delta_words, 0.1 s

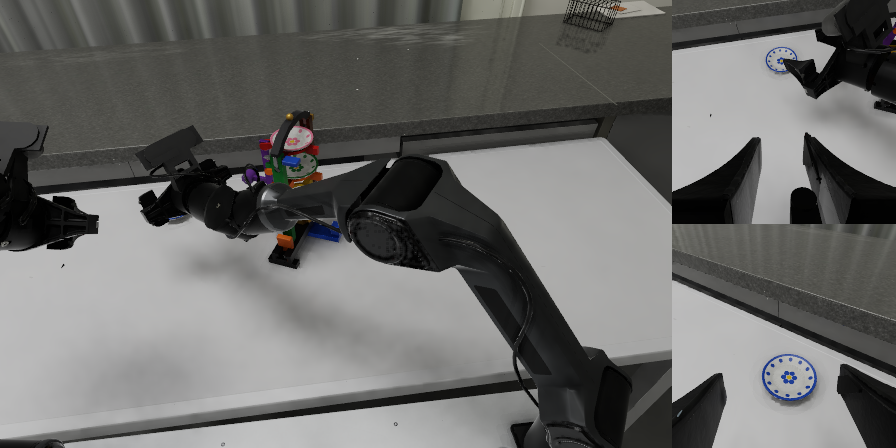R -287 466 577, -63 39 67, 72 -4 69, 78. L -331 356 383, -2 71 70, 100 6 -4, 32. Camera 582, -3 70 72, 100 4 0

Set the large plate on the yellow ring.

R left 7 up 1 away 13 tipaway 2 ccw 1 close 1 L right 0 open 1
